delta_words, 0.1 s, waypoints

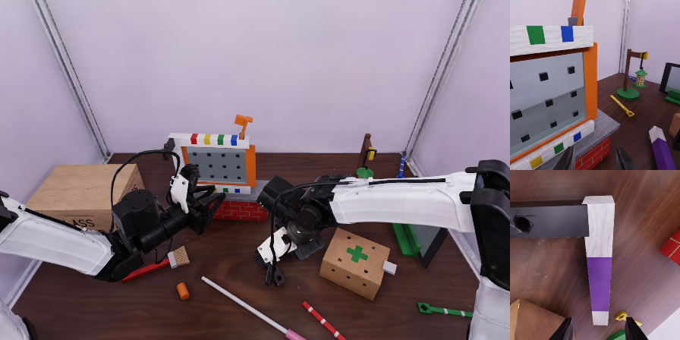R 86 577 432, -3 90 43, -51 -38 77, 43. L -98 470 483, 70 2 71, 71 0 -70, 34. Camera 663, -1 64 77, 100 1 0

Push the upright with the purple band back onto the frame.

R left 10 down 33 away 27 tipleft 1 open 1 L right 0 tipaway 0 open 1
